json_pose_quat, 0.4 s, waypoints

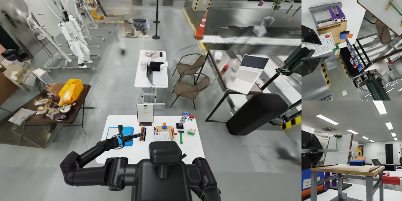R 340 -104 194, 91 42 6, 5 3 -100, 4. L 360 139 347, 40 -85 -34, -33 -48 81, 25. Camera -81 67 1420, 62 -1 -79, 1 -100 2
{"right": {"position": [0.340, -0.104, 0.194], "rotation": [0.613, -0.577, 0.371, -0.392], "gripper": 0.004}, "left": {"position": [0.360, 0.139, 0.347], "rotation": [0.509, 0.818, -0.034, 0.266], "gripper": 0.025}}

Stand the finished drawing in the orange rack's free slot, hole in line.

{"right": {"position": [0.319, -0.062, 0.235], "rotation": [0.704, -0.600, 0.227, -0.303], "gripper": 0.000}, "left": {"position": [0.360, 0.142, 0.346], "rotation": [0.508, 0.819, -0.035, 0.265], "gripper": 0.026}}
